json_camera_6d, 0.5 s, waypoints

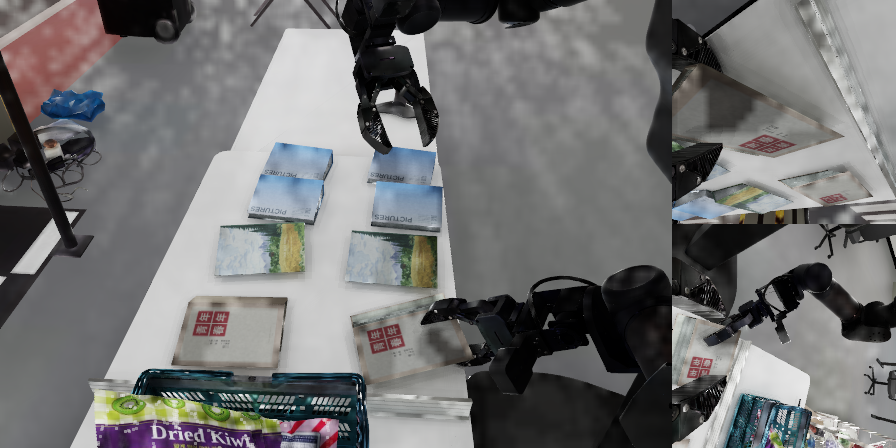R 109 -124 825, 27 94 -21, -94 21 -26, 60. L 175 192 922, -65 25 72, -53 -82 -20, 66. Camera 764, 0 -78 -63
{"right": {"position": [0.109, -0.124, 0.825], "rotation": [0.206, -0.265, -0.942, -0.941, 0.209, -0.265], "gripper": 0.060}, "left": {"position": [0.175, 0.192, 0.922], "rotation": [-0.538, 0.512, -0.670, -0.535, -0.821, -0.199], "gripper": 0.066}}

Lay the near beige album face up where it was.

{"right": {"position": [0.109, -0.124, 0.826], "rotation": [0.205, -0.271, -0.941, -0.939, 0.217, -0.267], "gripper": 0.062}, "left": {"position": [0.216, 0.210, 0.905], "rotation": [-0.531, 0.530, -0.661, -0.630, -0.769, -0.111], "gripper": 0.068}}
